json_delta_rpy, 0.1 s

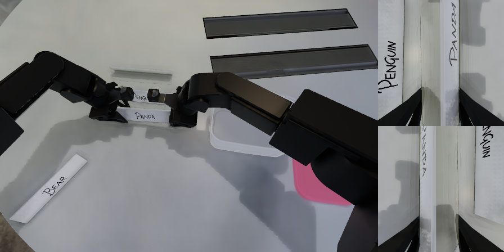R 524 32 22, 4 40 -92, 99 -11 0, 43. L 540 184 16, -5 -45 -89, -99 11 0, 44. Camera 271 2 562, 39 -2 -92, -1 -100 2

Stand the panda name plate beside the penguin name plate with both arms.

{"right": {"position": {"x": -0.6, "y": 1.0, "z": 0.5}, "grip": 0.58}, "left": {"position": {"x": -0.7, "y": 1.8, "z": -0.8}, "rotation": {"roll": 0.1, "pitch": 0.3, "yaw": 0.0}, "grip": 0.59}}
